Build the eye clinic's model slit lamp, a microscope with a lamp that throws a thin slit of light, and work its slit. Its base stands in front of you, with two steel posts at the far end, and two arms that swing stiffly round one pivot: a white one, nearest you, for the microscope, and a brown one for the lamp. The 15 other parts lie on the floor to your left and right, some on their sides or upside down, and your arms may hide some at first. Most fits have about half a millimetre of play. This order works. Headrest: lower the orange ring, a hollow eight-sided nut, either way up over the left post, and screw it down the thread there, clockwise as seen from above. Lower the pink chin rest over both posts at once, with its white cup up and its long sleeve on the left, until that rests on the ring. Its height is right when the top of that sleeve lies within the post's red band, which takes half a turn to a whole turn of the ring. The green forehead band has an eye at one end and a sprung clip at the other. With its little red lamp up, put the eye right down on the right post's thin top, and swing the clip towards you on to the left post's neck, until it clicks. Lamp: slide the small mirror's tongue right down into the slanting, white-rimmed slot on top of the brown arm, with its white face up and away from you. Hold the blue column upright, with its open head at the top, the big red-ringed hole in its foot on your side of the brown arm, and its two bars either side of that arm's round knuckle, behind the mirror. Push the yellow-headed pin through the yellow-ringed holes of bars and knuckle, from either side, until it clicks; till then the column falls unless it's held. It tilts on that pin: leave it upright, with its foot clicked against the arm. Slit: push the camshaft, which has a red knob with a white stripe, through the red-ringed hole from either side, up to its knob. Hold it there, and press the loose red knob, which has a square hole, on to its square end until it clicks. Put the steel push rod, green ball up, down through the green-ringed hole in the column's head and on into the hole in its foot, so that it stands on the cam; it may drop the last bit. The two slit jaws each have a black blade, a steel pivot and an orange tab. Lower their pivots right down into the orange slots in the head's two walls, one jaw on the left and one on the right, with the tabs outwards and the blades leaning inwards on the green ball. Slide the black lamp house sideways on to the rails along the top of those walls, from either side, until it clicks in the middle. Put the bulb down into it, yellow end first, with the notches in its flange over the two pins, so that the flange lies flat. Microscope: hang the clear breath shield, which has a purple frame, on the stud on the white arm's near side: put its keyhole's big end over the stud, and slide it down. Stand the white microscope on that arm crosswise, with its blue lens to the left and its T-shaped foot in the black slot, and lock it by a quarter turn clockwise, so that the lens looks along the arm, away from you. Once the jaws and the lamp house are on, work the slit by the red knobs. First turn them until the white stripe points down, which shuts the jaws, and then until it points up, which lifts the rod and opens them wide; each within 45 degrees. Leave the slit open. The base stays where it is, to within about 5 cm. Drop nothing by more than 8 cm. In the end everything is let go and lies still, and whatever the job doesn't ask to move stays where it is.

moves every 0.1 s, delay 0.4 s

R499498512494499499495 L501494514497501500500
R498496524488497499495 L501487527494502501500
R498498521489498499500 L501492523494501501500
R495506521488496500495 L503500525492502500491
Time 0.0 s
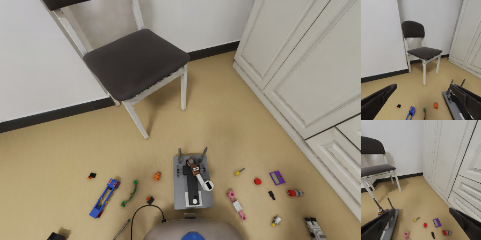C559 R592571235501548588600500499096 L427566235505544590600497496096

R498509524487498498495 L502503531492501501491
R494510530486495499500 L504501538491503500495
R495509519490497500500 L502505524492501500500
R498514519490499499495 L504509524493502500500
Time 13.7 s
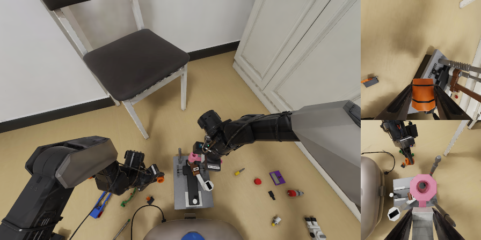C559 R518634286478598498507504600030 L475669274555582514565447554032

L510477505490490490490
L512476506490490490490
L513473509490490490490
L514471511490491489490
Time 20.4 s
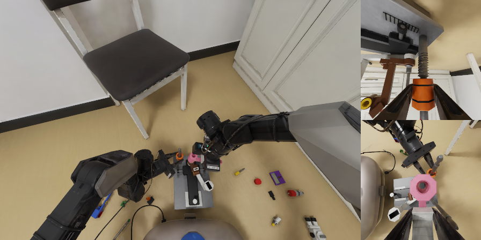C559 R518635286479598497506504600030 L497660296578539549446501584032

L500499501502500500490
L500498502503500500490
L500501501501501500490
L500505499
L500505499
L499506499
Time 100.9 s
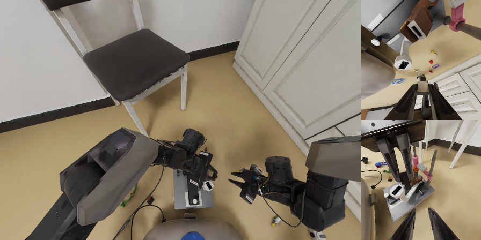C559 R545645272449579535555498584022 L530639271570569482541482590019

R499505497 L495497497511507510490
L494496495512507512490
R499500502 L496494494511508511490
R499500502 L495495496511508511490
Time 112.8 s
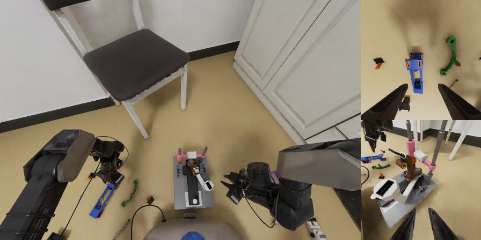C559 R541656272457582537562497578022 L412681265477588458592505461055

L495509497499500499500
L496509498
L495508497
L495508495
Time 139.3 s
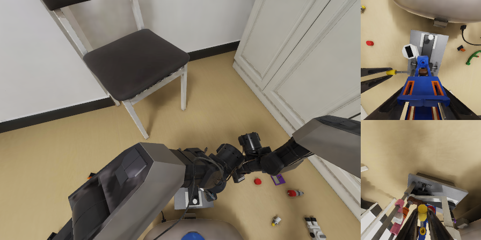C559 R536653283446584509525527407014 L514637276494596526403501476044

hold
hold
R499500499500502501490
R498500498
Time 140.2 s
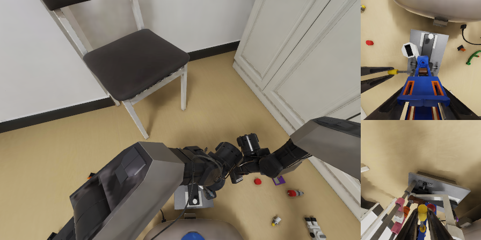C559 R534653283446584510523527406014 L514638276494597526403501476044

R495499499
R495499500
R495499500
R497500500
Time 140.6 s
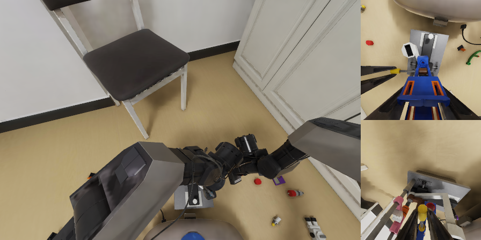C559 R533653282446584510523526406014 L514638276494597526403501476044

R498500501
hold
hold
R498500500 L501500500
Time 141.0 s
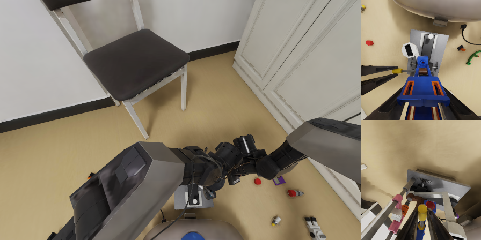C559 R532653282446584510524526406014 L514638276494597525403501476044

R498500498 L502500499
R496500499 L502500500
R495500500
R495499500
R495500499
R495499499
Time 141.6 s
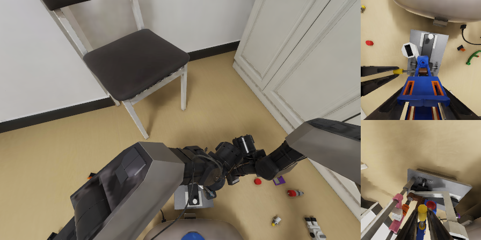C559 R531653282446584510523526406014 L514638276494597525403500476044

R495499499
R497499500
hold
hold
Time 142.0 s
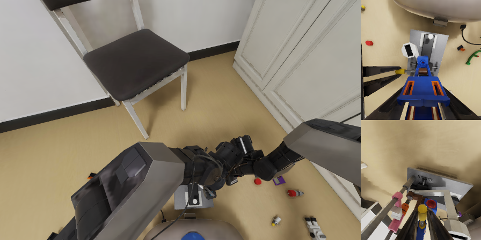C559 R529653281446584510523526406014 L514638276494597525403500476044

hold
R496500499500501500490
R493500498 L501500500
R491500497500500499490
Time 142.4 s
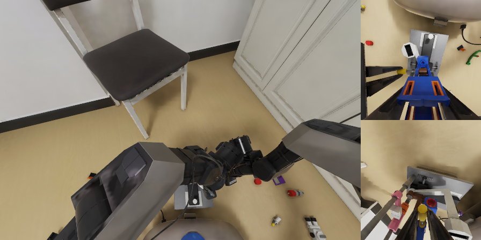C559 R528653281446584510523526406014 L514638276494597525403500476044

R491501496
R490500497
R491500498
R492500498
R493500498
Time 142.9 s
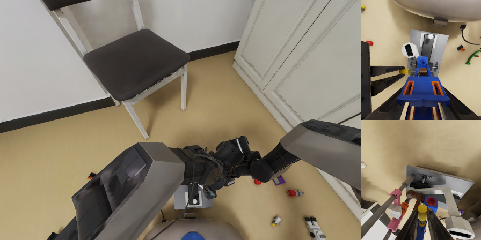C559 R526653281447584511522526406014 L514638277494597525403500476044

R493500498
R493500498
R493499498500500501490
R494499498
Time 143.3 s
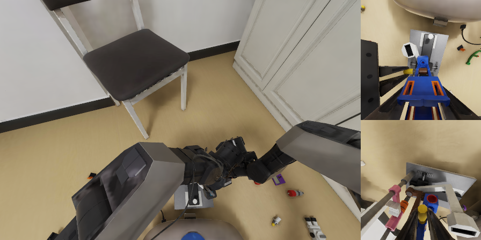C559 R523653280447584510523526406014 L514638276494597525403500476044

R496499499
R498499499
R497499499
R497499499
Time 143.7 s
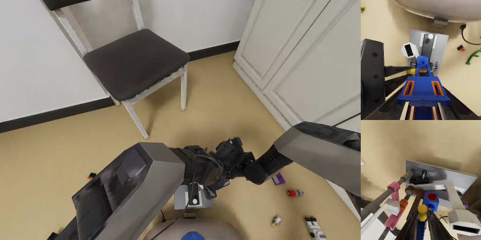C559 R522653279447584511522526406014 L514638276494597525403500476044

R498499499
R498499499
R498499499
R498499500
R498499500
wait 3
R501500501 L500499501
R504501502500501499490 L499497501500500499490
R504501502500501499514 L499497502500500499514
R504501502500501499514 L500497502501500499513
R504501502500501499511 L501498501500500499509
R507502502
R508503503
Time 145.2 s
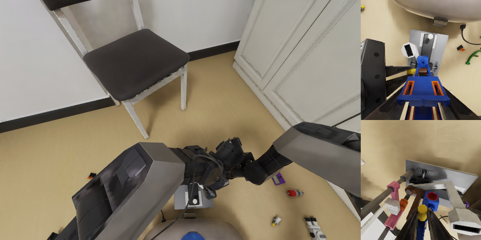C559 R521653279447584511522526406015 L514638276494597525403500476045

R508503503
R507503502
R513490501 L499486497
R519478499 L499474494
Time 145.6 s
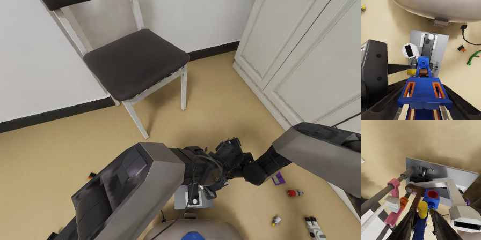C559 R520652279446584511522526406027 L514638276495597525403501476055

R530477504500501498500 L501469494
R536482509501501496500 L504469495
R533490509501502496500 L502478496
R533501508500503496510 L502482496
R534511508499503496510 L501483496
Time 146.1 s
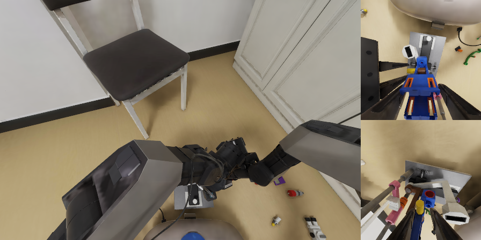C559 R524649278447585510523525406027 L513633275494597524403500477055

R539517508498503494505 L503481495
R526513505498502496500 L503487497
R526513505499502496506 L502493500
R530515505499502496506
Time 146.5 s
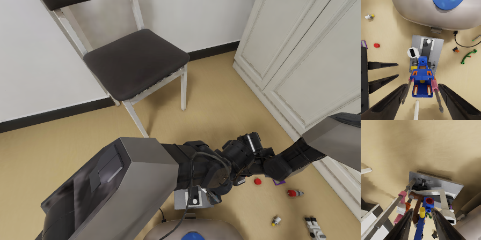C559 R536646281451587512522525406034 L514625273495597524403500477055

R537517505498503495500
R540519505498503494500
R540518504498503495500
R539518503498503495500
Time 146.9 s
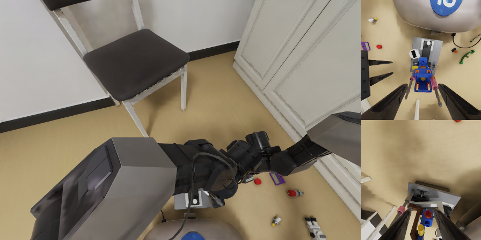C559 R546651283456589512522523405040 L515621272495597525403501477055

R540518502498503495500
R540518501498503495500
R540518500498504495500
R540517498498504495500
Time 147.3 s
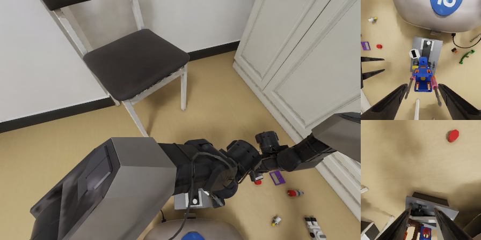C559 R559656285463592511521520404042 L515621272495597525403501477055

R540517496498503496500
R540516496497503496500
R541516495497503496500
R540515494498503496500
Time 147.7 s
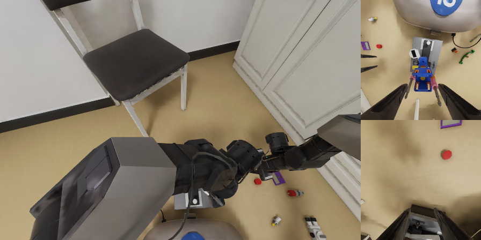C559 R573662286469594511519518403042 L515621272495597525403501477055

R540515492497504496500
R540514490497504496500
R541514490498503496500
R540513489497503496500
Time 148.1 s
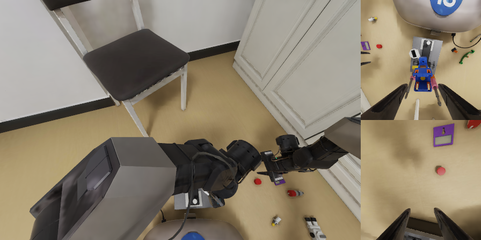C559 R587668286474596510517515403042 L515621272495597525403501477055

R540513488497504496500
R539512487497504497500
R539512485497504497500
R540511484497504497500
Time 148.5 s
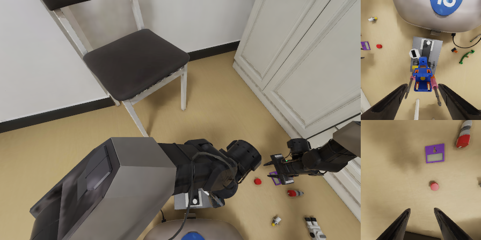C559 R601672283479597508515511402042 L515621272495597525403501477055

R539511483497503497500
R539511482498504497500
R538510481498504497500
R537510479497504497500
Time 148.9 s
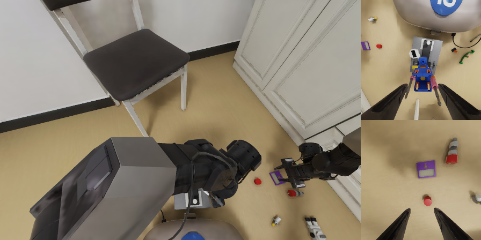C559 R615676279484598506512508401042 L515621272495597525403501477055

R536510479497504497500
R536510478497504498500
R533510477498504498500
R529509479498503498500
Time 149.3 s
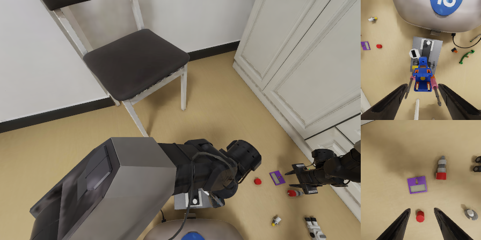C559 R628680273488599504509505401042 L515621272495597525403501477055

R523508482498503499500
R516511489
R510513492
R505513493
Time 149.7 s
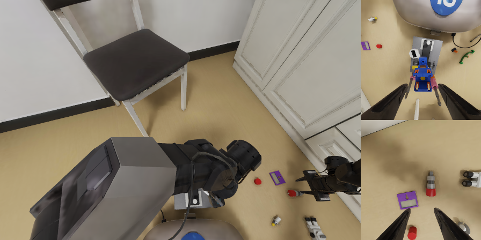C559 R640683266491600502505502400042 L515621272495597525403501477055

R504512493499500500500
R504510494
R504509495
R504508495
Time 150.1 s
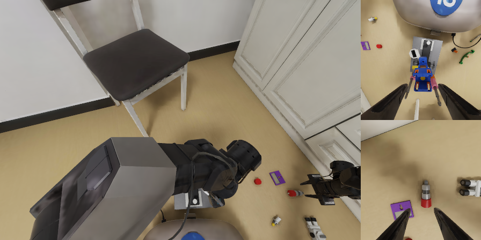C559 R646687263492600501503502400042 L515621272495597525403501477055

R504508495499501499500
R504506495
R502504496
R502502497
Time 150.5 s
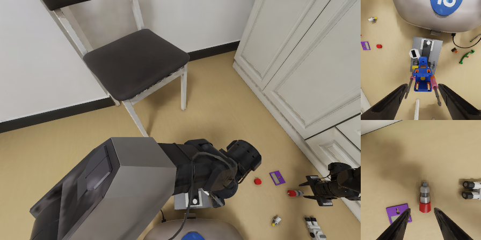C559 R647690263492600501504501400042 L515621272495597525403501477055

R502501498
R502500498
R502500499
R502500499
